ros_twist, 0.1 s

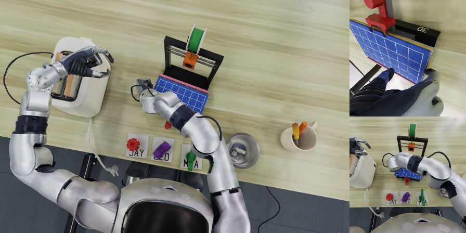R 328 95 92, 38 -53 -76, 14 85 -51, 51, tips 0 65 137, 2 130 134, -11 81 86, -26 81 86, -39 85 77. L 328 223 244, -7 -88 -48, 100 -8 -1, 31, tips 2 75 134, 1 120 134, 12 82 88, 27 82 88, 40 86 80. Camera 132 14 819, 17 1 -98, 19 -98 2

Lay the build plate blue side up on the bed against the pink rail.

right_twist: {linear: {x: 0.004, y: 0.005, z: 0.007}, angular: {x: 0.00, y: 0.00, z: 0.00}}
right_gripper: {position: 0.055}
right_thumb: {thumb_x: 0.000, thumb_y: 0.000, thumb_z: 0.000}
right_index: {index_x: 0.000, index_y: 0.000, index_z: 0.000}
right_middle: {middle_x: 0.000, middle_y: 0.000, middle_z: 0.000}
right_ring: {ring_x: 0.000, ring_y: 0.000, ring_z: 0.000}
right_little: {little_x: 0.000, little_y: 0.000, little_z: 0.000}
left_twist: {linear: {x: 0.000, y: 0.000, z: 0.000}, angular: {x: 0.00, y: 0.00, z: 0.00}}
left_gripper: {position: 0.033}
left_thumb: {thumb_x: 0.000, thumb_y: 0.000, thumb_z: 0.000}
left_index: {index_x: 0.000, index_y: 0.000, index_z: 0.000}
left_middle: {middle_x: 0.000, middle_y: 0.000, middle_z: 0.000}
left_ring: {ring_x: 0.000, ring_y: 0.000, ring_z: 0.000}
left_little: {little_x: 0.000, little_y: 0.000, little_z: 0.000}
